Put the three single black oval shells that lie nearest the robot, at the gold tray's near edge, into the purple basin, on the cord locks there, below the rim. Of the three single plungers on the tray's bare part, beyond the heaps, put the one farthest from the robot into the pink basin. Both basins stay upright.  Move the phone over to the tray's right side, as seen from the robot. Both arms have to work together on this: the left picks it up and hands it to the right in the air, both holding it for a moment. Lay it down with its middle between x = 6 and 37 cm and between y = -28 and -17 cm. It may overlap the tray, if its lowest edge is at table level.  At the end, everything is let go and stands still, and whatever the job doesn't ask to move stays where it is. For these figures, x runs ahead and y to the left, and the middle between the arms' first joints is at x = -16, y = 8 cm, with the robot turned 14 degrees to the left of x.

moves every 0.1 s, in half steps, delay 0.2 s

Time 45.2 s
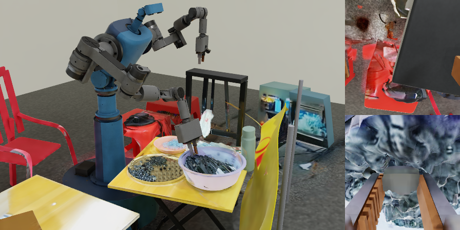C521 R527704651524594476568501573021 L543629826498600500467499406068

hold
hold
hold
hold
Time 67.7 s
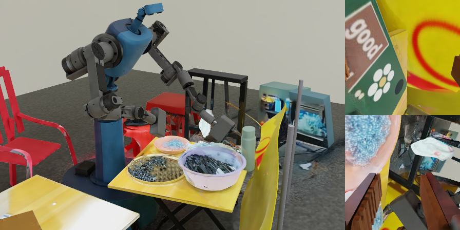C521 R495694716544554571503420559025 L592717726579552468548415481067

L494494515499488497500
L495496513498490499500
L495496513498492499500
L494496510501494498500
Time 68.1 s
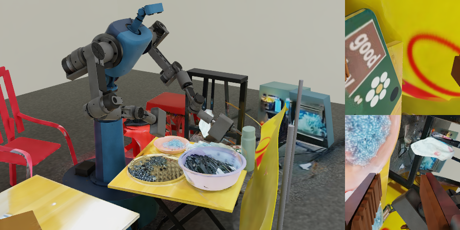C521 R495694716544554571503420559025 L591715729583550475548413485067

L495496511501494498500
L496496509498494499500
L497498507498494499500
L497498507
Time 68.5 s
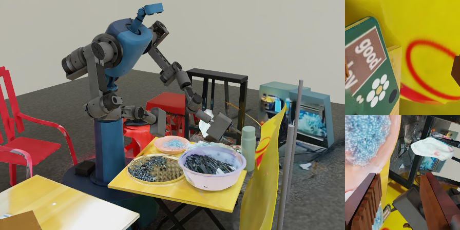C521 R495694716544554571503420559025 L590714731584549479548413488067

L497498507501496498500
L497488512501492498500
L495478513500488496500
L496484509500490496500
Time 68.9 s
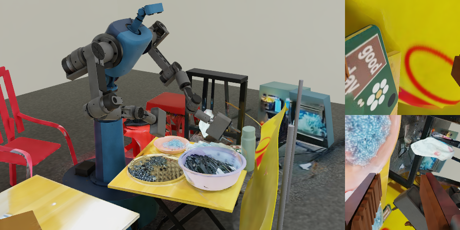C521 R495694716544554571503420559025 L589714733586548482547412490067

L497494503
L500498500
hold
hold
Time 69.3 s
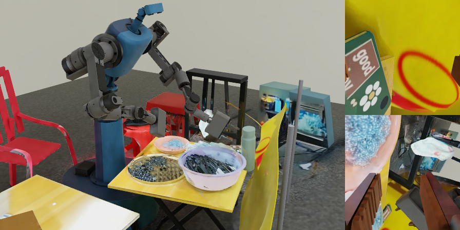C521 R495694716544554571503420559025 L588711735588546486546411492067

L497506503498504499500
L492522510497510497500
L484542519499518493500
L470554520500526494500
L459560522502528496500
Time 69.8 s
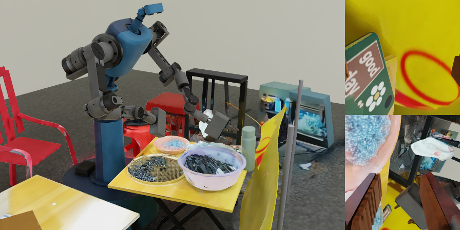C521 R495694716544554571503420559025 L587714736588544481543410491067

L455554521500526500500
L464538514502516501500
L486516507502506501500
hold
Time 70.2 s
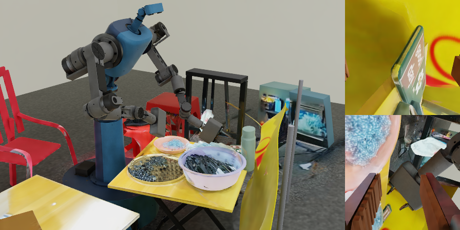C521 R495694716544554571503420559025 L579725740583543465539410484067

hold
hold
hold
R499500502500500500514 L509500493501498503494
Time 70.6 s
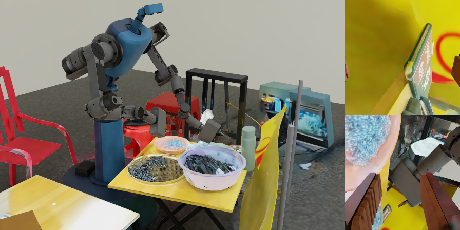C521 R495694716544554571503420559025 L578726740583543464539410483067

R502500501500500500514 L518502483503494503494
L512500487
R500500500500500500515 L510500485499502502494
R500500500500500500515 L518502483501504503494
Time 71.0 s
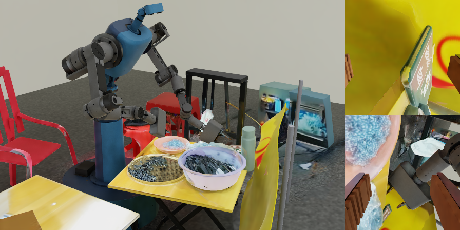C521 R495694716544554571503420559039 L580727739583544466541410483062

L512500492
R500500500500500500515 L509500489499504502493
R500500500500500500515 L518502483499508502493
L518502483501510503491
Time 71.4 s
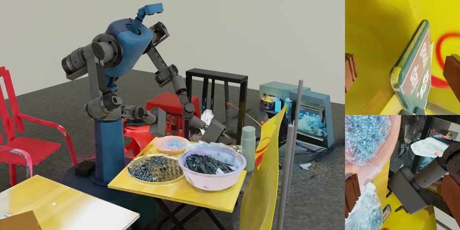C521 R495694716544554571503420559059 L582727736581546464542411481054

L515502484501510503493
L513502488501508503492
L511502489502508501494
L507500494500506500463
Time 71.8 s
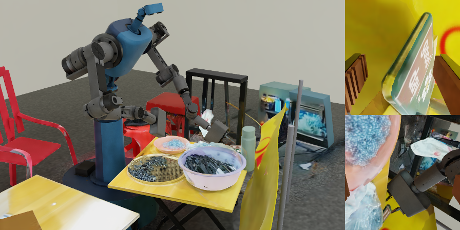C521 R495694716544554571503420559068 L586728733578548460542412478040

L501500498500502500464
L500500500500500500484
L498500499500500500485
L499502502500500500485
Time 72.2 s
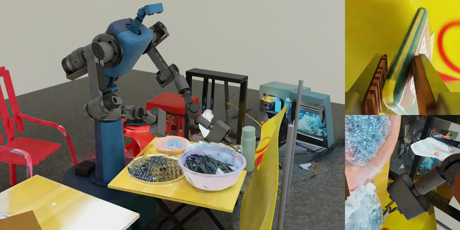C521 R495694716544554571503420559068 L588727732577547457541412477016

L500502500500500500485
L500492500500494500490
L503482499500488500490
L506480502498486499490
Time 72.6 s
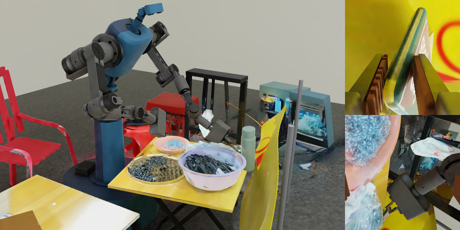C521 R495694716544554571503420559068 L588726731577547458541412477016

L504480502499488497488
L504476500501488498489
L504476500500488500490
L503484499500492500492
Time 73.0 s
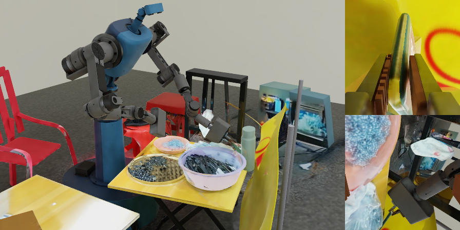C521 R495694716544554571503420559068 L588722731581546465543411482010

L503486499501494498493
L503482499501494498493
L503482499501494498493
L504486500
